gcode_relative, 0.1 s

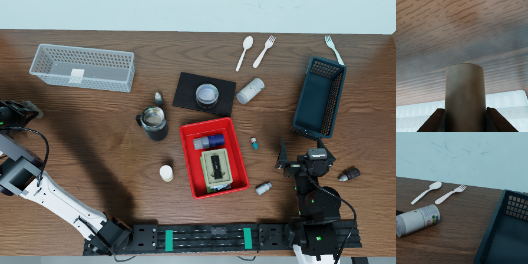R 241 -249 188, 100 -2 -4, -1 -99 11, 92. L 390 578 62, 53 -31 -79, 51 86 1, 26. Camera 4 45 891, 36 -2 -93, -1 -100 2

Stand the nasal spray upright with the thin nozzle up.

T2 G91 G1 X-0.5 Y-0.3 Z0.1 A-0.1 B0.2 C0.0 S15.0
